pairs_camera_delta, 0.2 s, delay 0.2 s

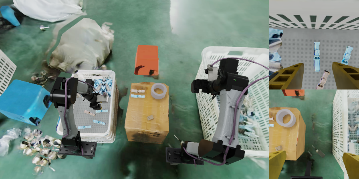R 352 -4 762, 2 8 100, 100 7 -2, 94. L -252 113 1126, 36 48 80, 6 84 -54, 46. Camera 1252, 1 -53 -85

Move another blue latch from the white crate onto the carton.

R: position x=+0 y=+0 z=+0 | L: position x=-14 y=+23 z=+33 rotation rx=+1.2 ry=+2.6 rz=-0.4 grip=+1
